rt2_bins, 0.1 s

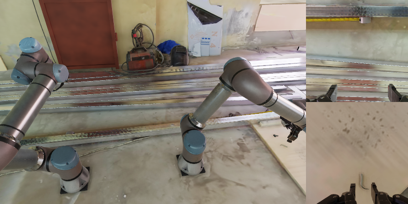R 26 -968 90, 0 0 -100, -71 70 0, 30. L 378 383 420, 48 -2 -88, 1 100 -2, 88. Camera -620 -10 1003, 77 -12 -62, -15 -99 0

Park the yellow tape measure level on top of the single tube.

0 128 128 127 128 128 128 169 128 128 128 128 128 128 0
